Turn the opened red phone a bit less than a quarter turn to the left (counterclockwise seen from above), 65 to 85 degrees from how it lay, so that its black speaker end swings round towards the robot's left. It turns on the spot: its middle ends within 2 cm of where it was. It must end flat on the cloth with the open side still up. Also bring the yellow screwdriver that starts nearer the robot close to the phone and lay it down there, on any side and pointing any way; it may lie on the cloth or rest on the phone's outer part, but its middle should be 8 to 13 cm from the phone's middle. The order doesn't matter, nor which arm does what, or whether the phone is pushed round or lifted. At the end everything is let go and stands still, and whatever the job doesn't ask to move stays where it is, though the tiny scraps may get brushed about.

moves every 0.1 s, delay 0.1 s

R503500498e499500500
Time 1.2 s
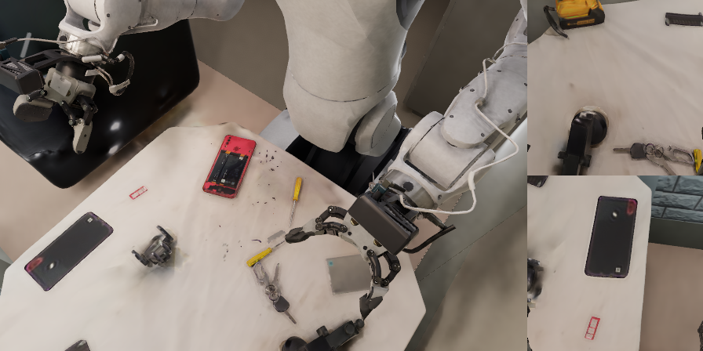C559 R410623341458557430414501552121e475619445 L516621279427528438435499576120e620597374

R510501493501498499500e496499499
R521503487502496498500e491499498
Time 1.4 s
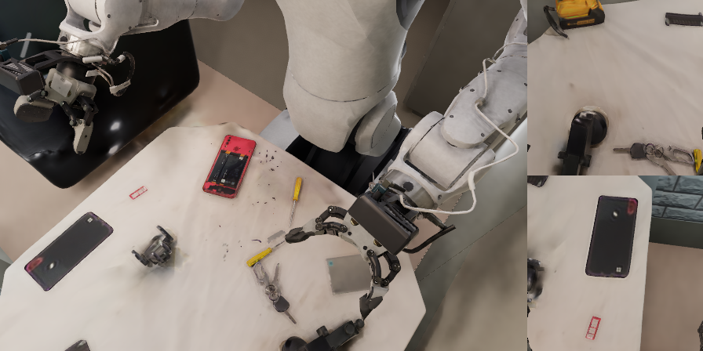C559 R411623341459558430414501551121e475619445 L516621279427528438435499576120e620597374

R531505482503495497500e486498498
R542508479505493496500e482497497
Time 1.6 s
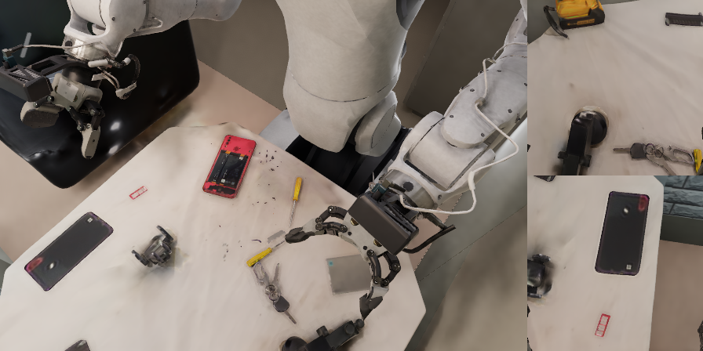C559 R416624338462560430413502549121e473619445 L516621279427528438435499576120e620597374

R550511480506492496500e479496497
R556515485508492495500e478495497
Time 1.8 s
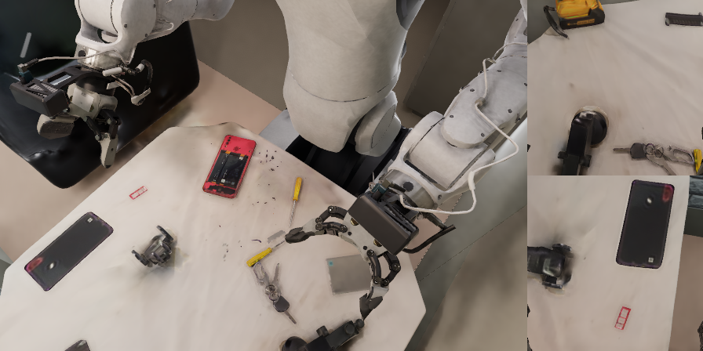C559 R424626334467564431411503546121e469618444 L516621279427528438435499576120e620597374

R560521492510491495500e477494497
R561525500511491496500e476492498
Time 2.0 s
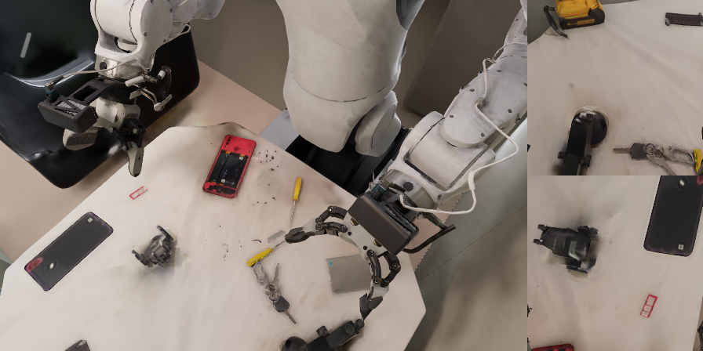C559 R436630332473570433409505541121e465617444 L516621279427528438435499576120e620597374

R561530510513492496500e476491499
R558533519514492496500e476491499
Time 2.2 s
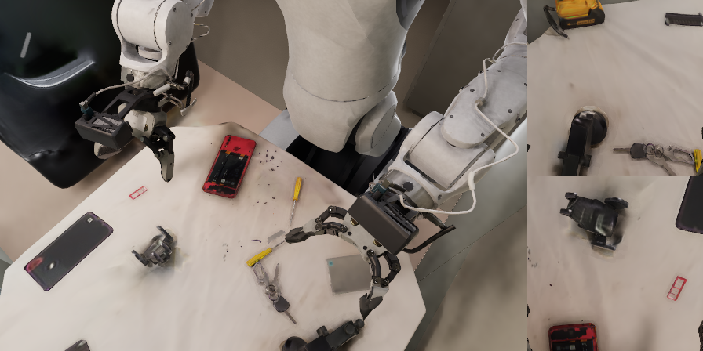C559 R448636332479576438407505537121e460616443 L516621279427528438435499576120e620597374

R552534526515493496500e477490499
R546534533515495497500e479490500
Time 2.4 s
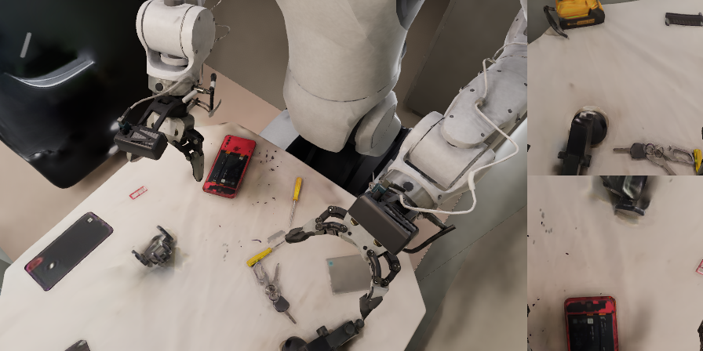C559 R459643337485583446406504533121e456614443 L516621279427528438435499576120e620597374

R538531536514496498500e481490500
R531528536513496498500e484491501
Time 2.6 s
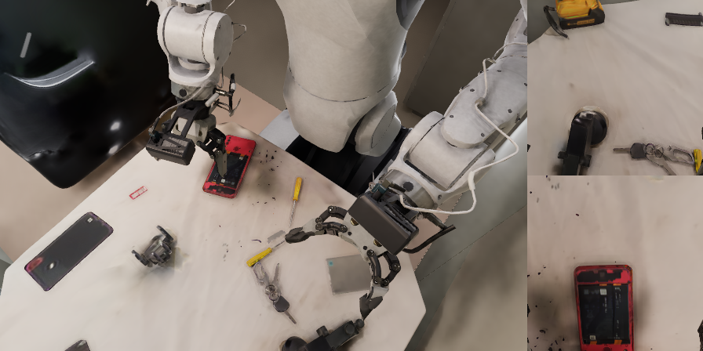C559 R468649343488588454405503531121e452612443 L516621279427528438435499576120e620597374

R523522532511497499500e487492501
R516516526508498499500e491494501
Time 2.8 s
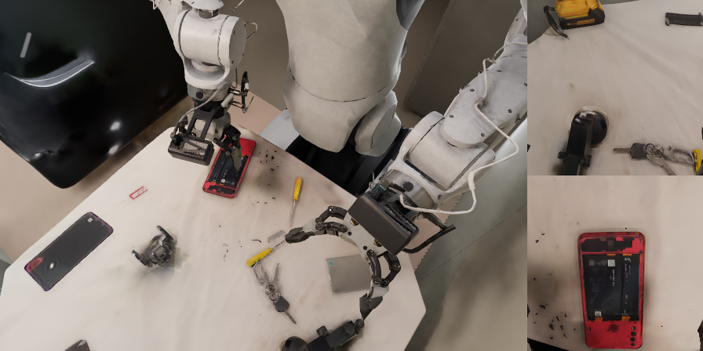C559 R474655350490592462404502530121e449610444 L516621279427528438435499576120e620597374

R508509516505499500500e494496501
R503504507e497498500
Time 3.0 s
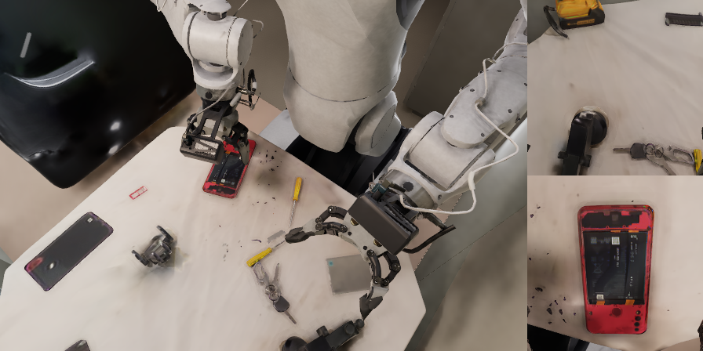C559 R477658355491594467404501529121e447609444 L516621279427528438435499576120e620597374

hold
hold
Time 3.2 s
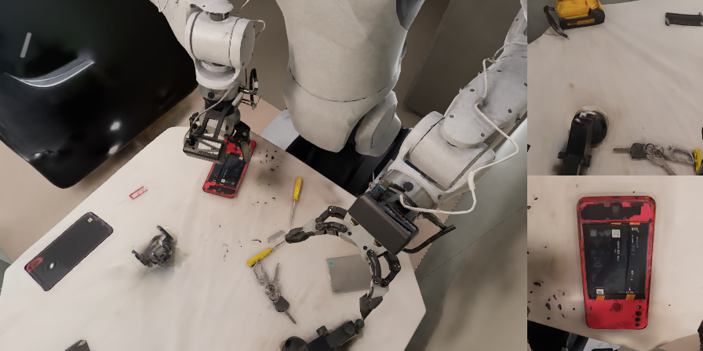C559 R477658356491594468404501528121e447609444 L516621279427528438435499576120e620597374

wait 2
R502510507507500498494
R505521514514500496494
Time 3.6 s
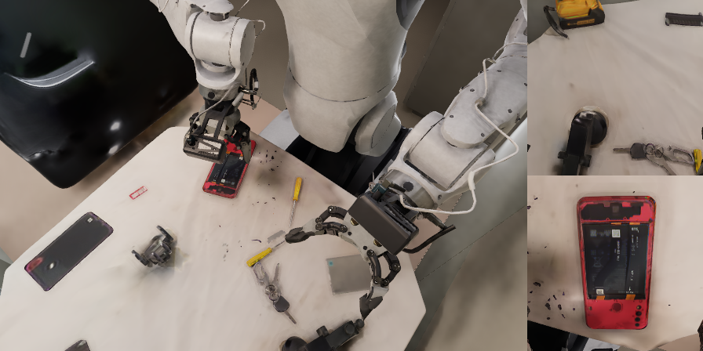C559 R478659357492595470404501529120e446608443 L516621279427528438435499576120e620597374

R504526516517500496488
R502527515518499496488
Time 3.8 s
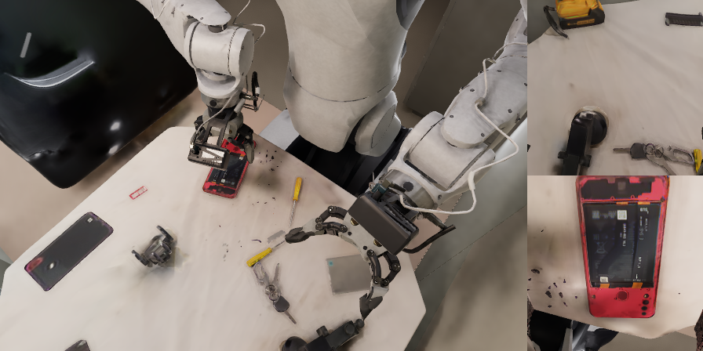C559 R480664360497598481404502529115e441606438 L516621279427528438435499576120e620597374

R501530512514499497492
R501533508511500498500
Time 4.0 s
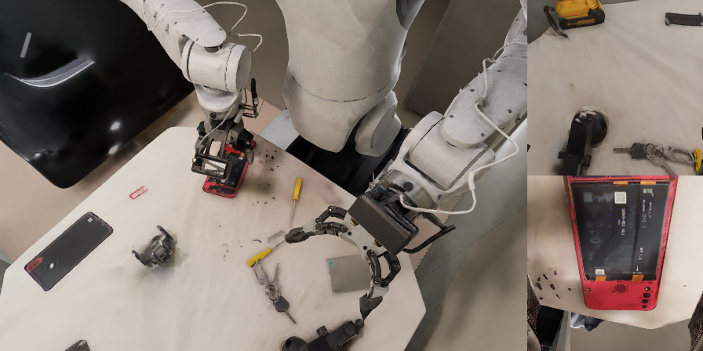C559 R480669363500600493404502529107e438604433 L516621279427528438435499576120e620597374

R503528506507500498500
R503521503
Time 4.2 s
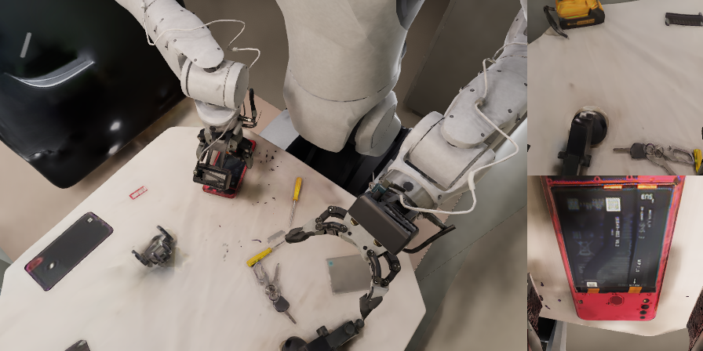C559 R480675365501600499404501529106e439605431 L516621279427528438435499576120e620597374

R502510501500500500494e500500498
R502503501500500500494e497498497
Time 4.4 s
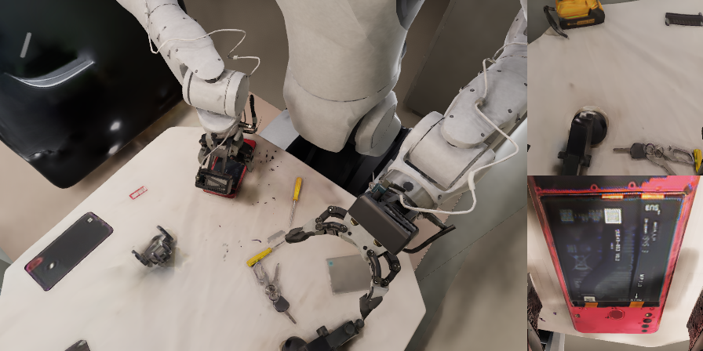C559 R481679365501600500404501529105e440606431 L516621279427528438435499576120e620597374

R500500500500500500488
R500500500500500500488
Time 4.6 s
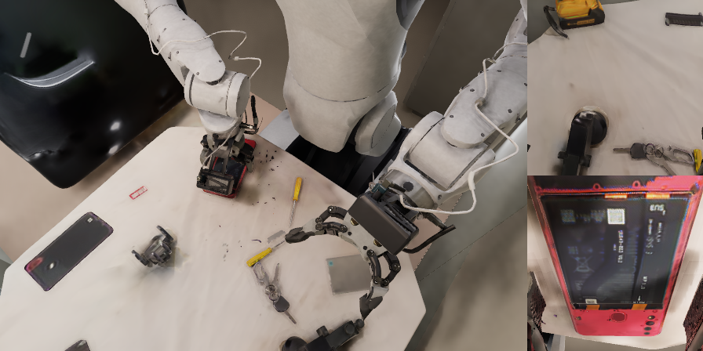C559 R481679365501600500404501529099e440606430 L516621279427528438435499576120e620597374

R500500500500500500488
R500500500500500500488
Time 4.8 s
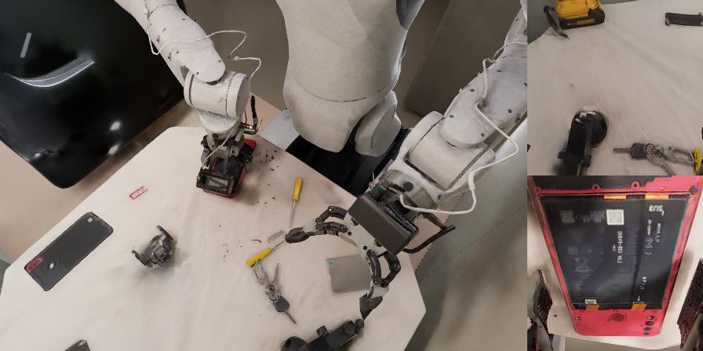C559 R481679365501600500404501529091e440606430 L516621279427528438435499576120e620597374

R500500500500500500488
R501500500500500500488
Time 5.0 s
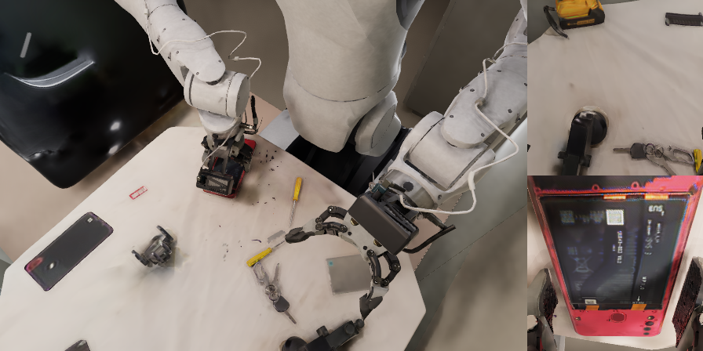C559 R481679365501600500404501529083e440606430 L516621279427528438435499576120e620597374

R500500500500500500488
R500500500500500500488
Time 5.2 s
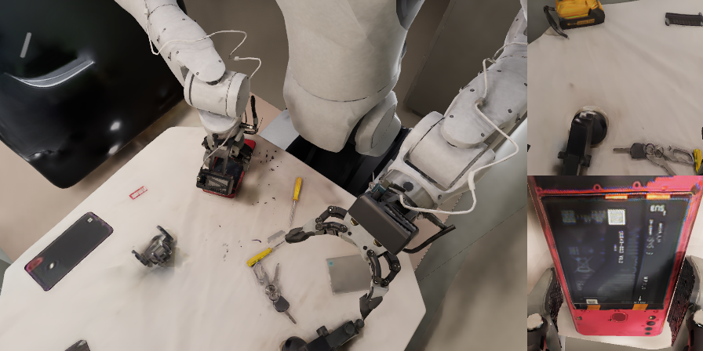C559 R481679365501600500404501529077e440606430 L516621279427528438435499576120e620597374

R500500500500500500494
R500500500500500500494
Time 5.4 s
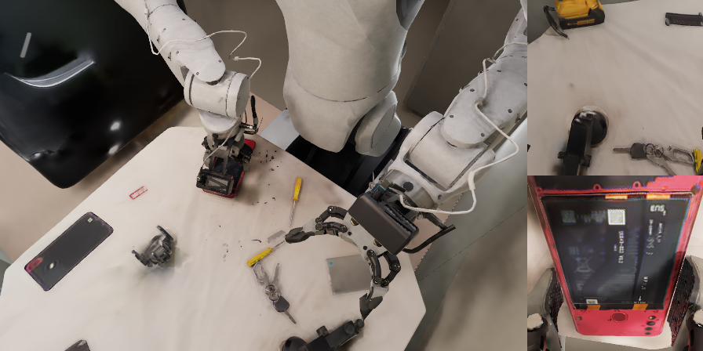C559 R481679365501600500404501529077e440606430 L516621279427528438435499576120e620597374

R500494500500500500494
R500488500500500500504
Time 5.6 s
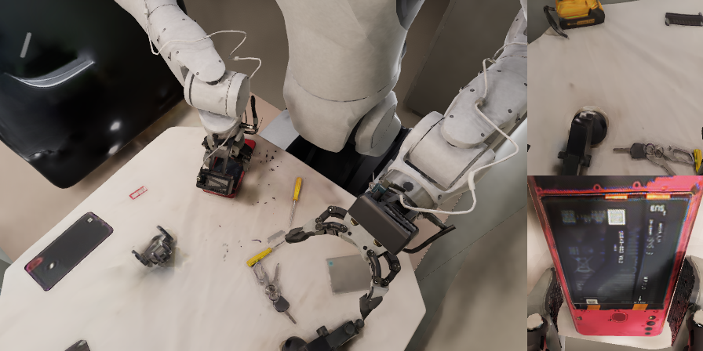C559 R481679365501600501404501529077e440605430 L516621279427528438435499576120e620597374

R500490498500489500500
R500496498500478500500
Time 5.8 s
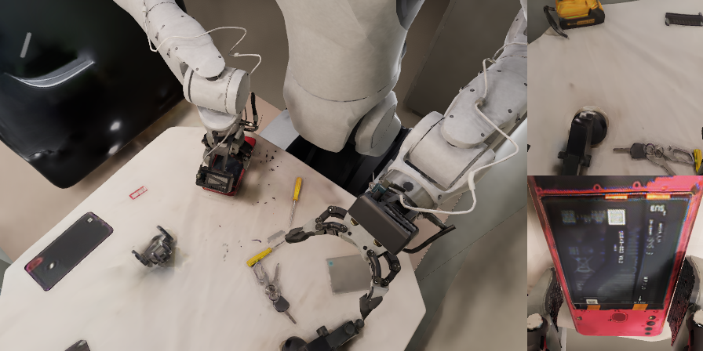C559 R481677365501600501403501526077e439605430 L516621279427528438435499576120e620597374

R500499500500468500500e484485486
R499500500500461500500e481480483
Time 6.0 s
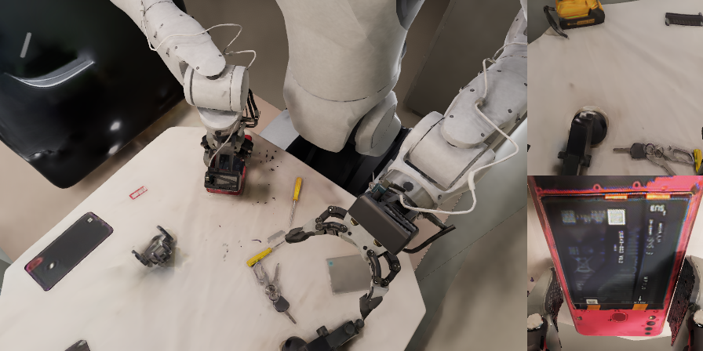C559 R482677365502600501400502507077e437603428 L516621279427528438435499576120e620597374

R495499498499458501500
R497499498499458501500
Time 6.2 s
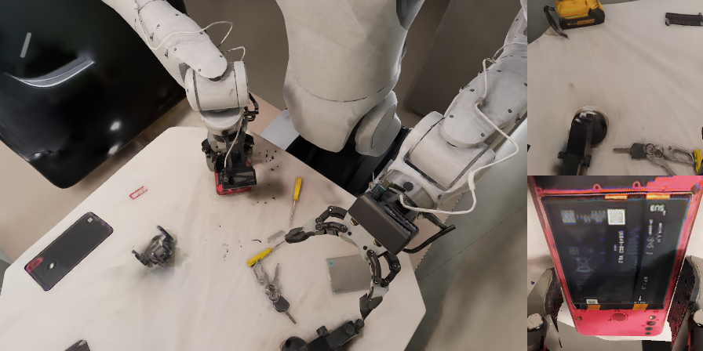C559 R481677365502600502403502477077e433599424 L516621279427528438435499576120e620597374

R498499499500458501500
R499499499500458500500e486478479
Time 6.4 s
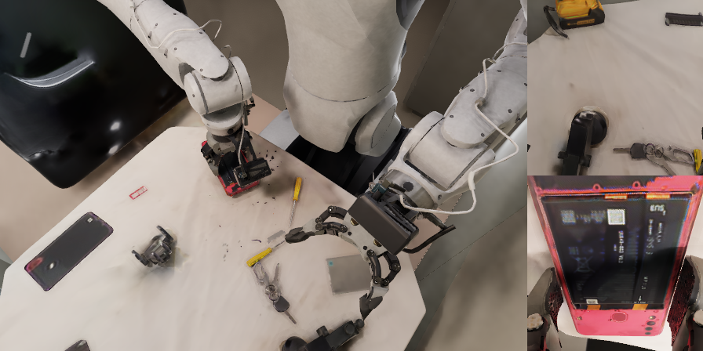C559 R481677366501600502414502448077e431596422 L516621279427528438435499576120e620597374

R499498497499465500500e486477479
R496498498499472501500
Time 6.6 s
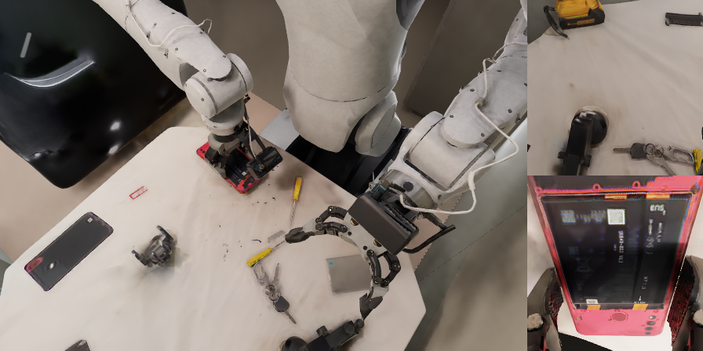C559 R481677365501600502432503426077e429593418 L516621279427528438435499576120e620597374

R499503498499485501500
R501509499499496500500
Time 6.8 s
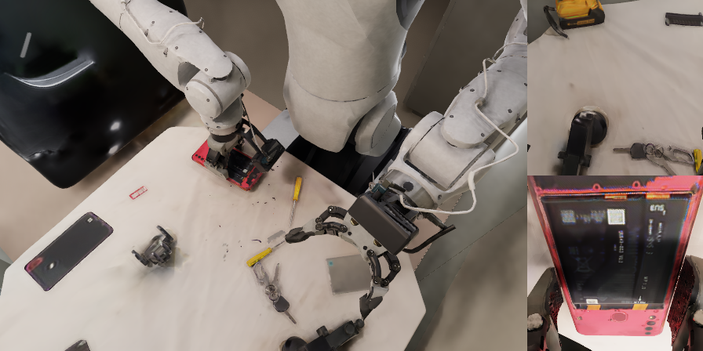C559 R480677365500600502446502416077e427590416 L516621279427528438435499576120e620597374

R501507499500500500524e499495491
R500503501501500500524e498492490
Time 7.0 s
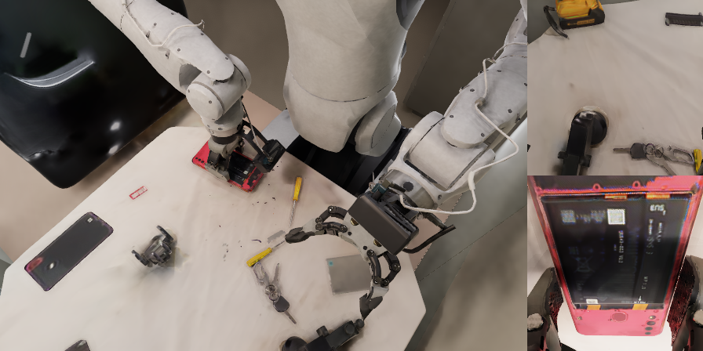C559 R480678365500600501447501415080e427590415 L516621279427528438435499576120e620597374

R498490498500499501517
R499480499
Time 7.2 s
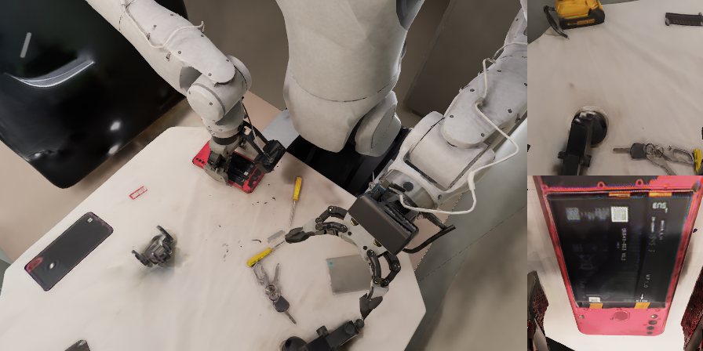C559 R480678365500600502447502415099e426588413 L516621279427528438435499576120e620597374

R501465498
R500456498e487474494
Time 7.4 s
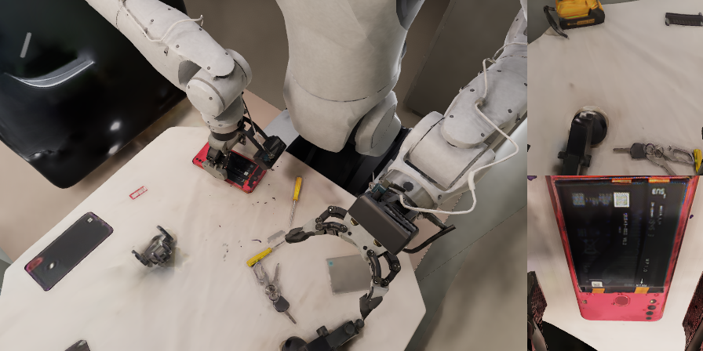C559 R480674366500600503447502415100e425586413 L516621279427528438435499576120e620597374

R499471496e490479494
R497489497
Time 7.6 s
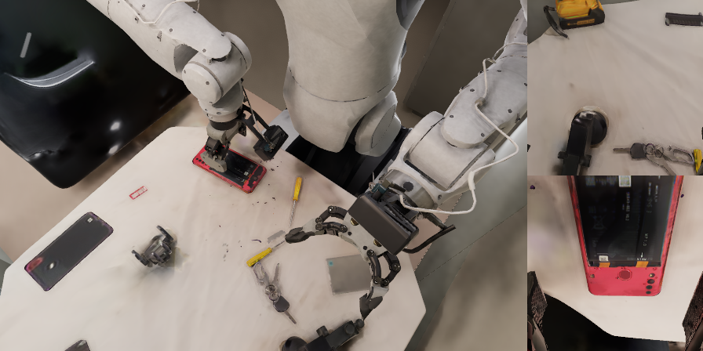C559 R481666365500600502447502415100e423582412 L516621279427528438435499576120e620597374

hold
hold
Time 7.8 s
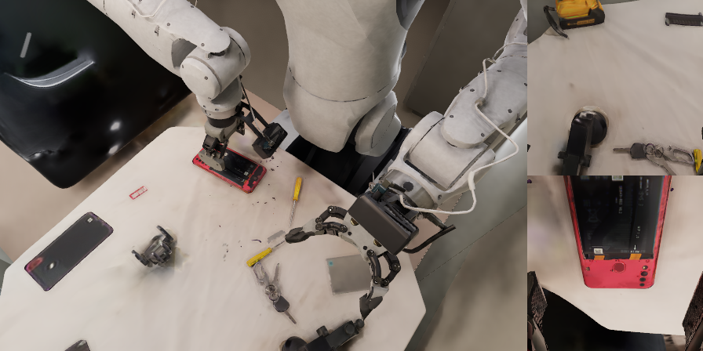C559 R480664365500600502447501415100e423580412 L516621279427528438435499576120e620597374

hold
hold
R506500498499492499460
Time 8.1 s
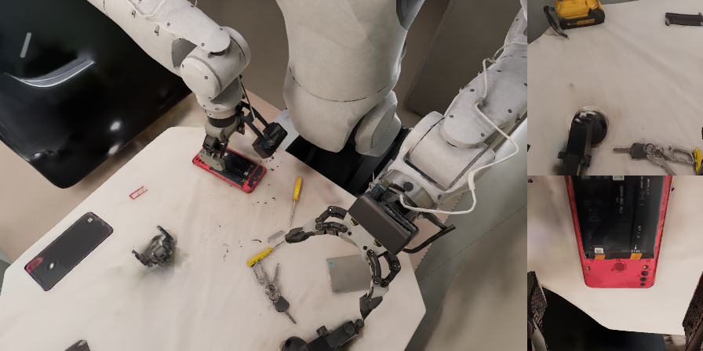C559 R480664365500600502447501415100e423580412 L516621279427528438435499576120e620597374

R511500496498485497460
R515500494498481496460
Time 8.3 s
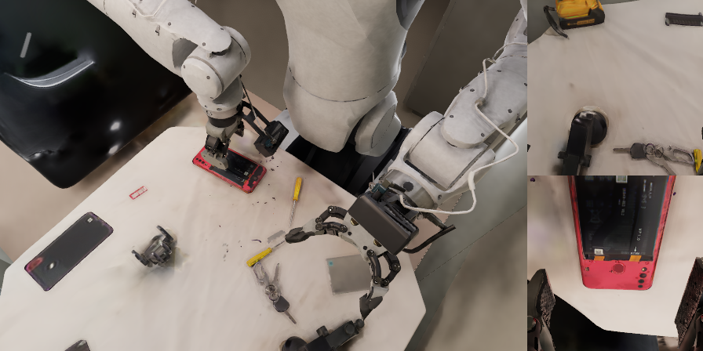C559 R482664364501600501454501411079e423580411 L516621279427528438435499576120e620597374

R514500494499481497472e501487480
R514500493499481497484e502485478
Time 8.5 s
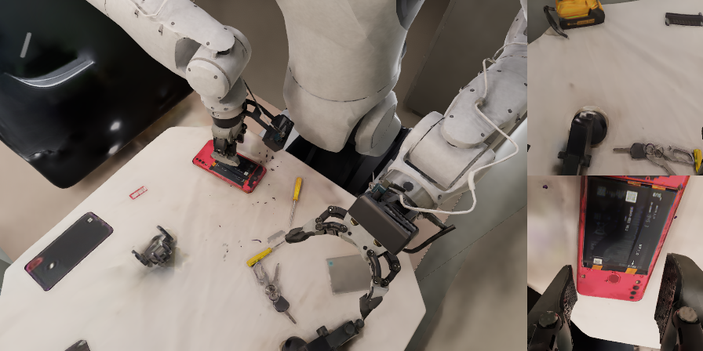C559 R485664364504600500466502406052e423579409 L516621279427528438435499576120e620597374

R511500492499481498494
R511500493499481498500
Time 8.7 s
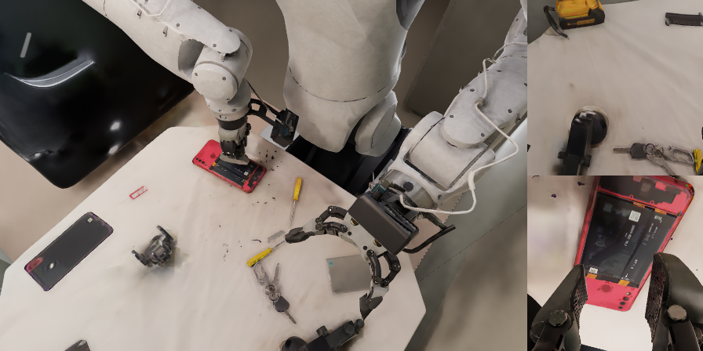C559 R488664362506600501480502402042e423576405 L516621279427528438435499576120e620597374

R513500493499481497500
R513500493499481497500
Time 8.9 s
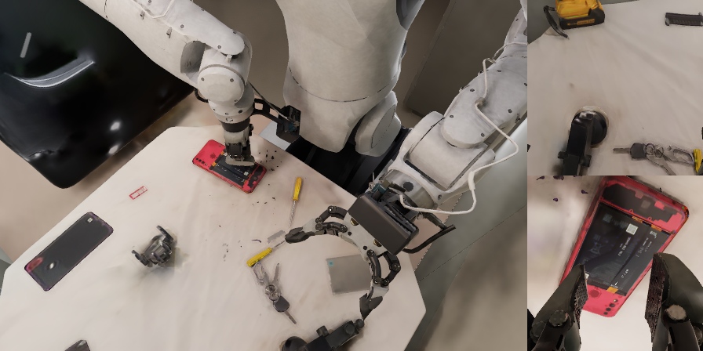C559 R490664361508600501494502400042e424575402 L516621279427528438435499576120e620597374

R513501493500481497500
R513501494501481497500
